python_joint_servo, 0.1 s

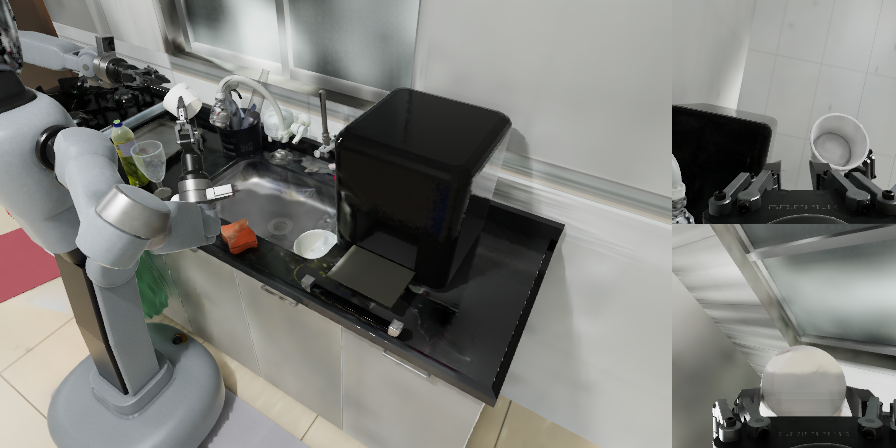R joints -3 -22 -85 135 138 -6 -84, 259 -253 517, 53 50 68, 53 43 -73, 72. L joints 125 31 -86 -127 -112 -10 27, 319 -103 519, 2 -100 5, -98 -1 21, 25. Camera -348 -1084 989, 62 41 -67, 54 -84 -1
right.servo_j([-0.058, -0.386, -1.477, 2.353, 2.410, -0.098, -1.469])
right.gripper.move(0.072)
left.servo_j([2.186, 0.546, -1.500, -2.213, -1.956, -0.177, 0.474])
left.gripper.move(0.025)

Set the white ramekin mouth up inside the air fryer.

right.servo_j([-0.013, -0.399, -1.517, 2.364, 2.407, -0.109, -1.457])
right.gripper.move(0.031)
left.servo_j([2.218, 0.632, -1.529, -2.213, -1.976, -0.229, 0.434])
left.gripper.move(0.024)
